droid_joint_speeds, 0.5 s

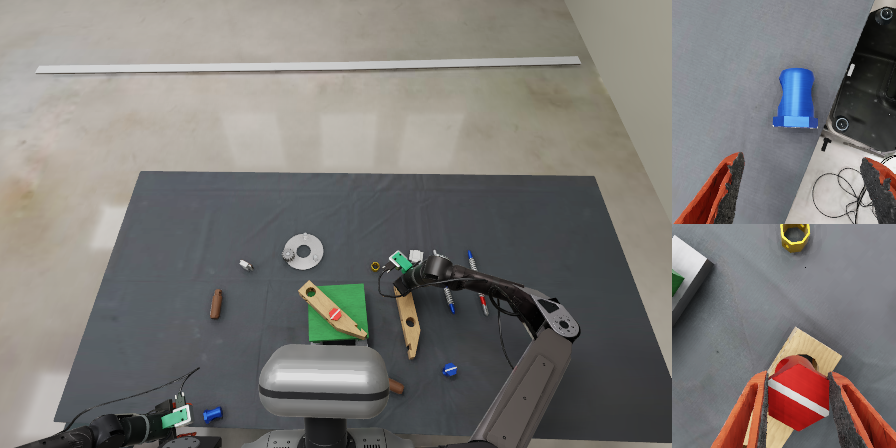R joints 28 134 -68 -24 -67 31, 471 -215 113, 26 21 -94, 62 -78 0, 32. L joints 24 73 -38 34 14 28, 107 386 73, 15 -45 -88, -95 -32 0, 63. Camera 52 -24 1212, 50 1 -87, -1 -100 -2

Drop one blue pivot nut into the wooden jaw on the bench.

[-0.02, -0.01, -0.01, -0.01, 0.02, -0.01, 1.00, 0.00, 0.00, 0.00, 0.00, 0.00, 0.00, 0.36]
